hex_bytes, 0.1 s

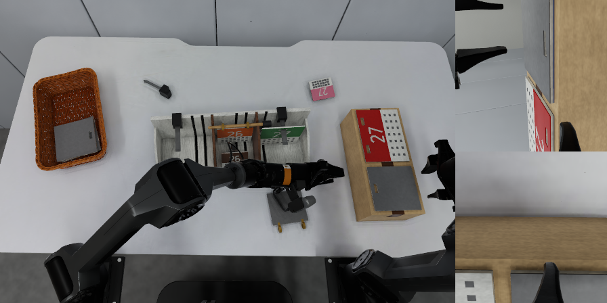R 492 741 212, 1 100 0, 3 0 -100, 53. L 276 785 244, 97 22 5, -22 97 0, 45. Camera 877, 1 93 37, 100 -1 0

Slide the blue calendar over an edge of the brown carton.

8127EF7FC81381580B78780080080080080080089F
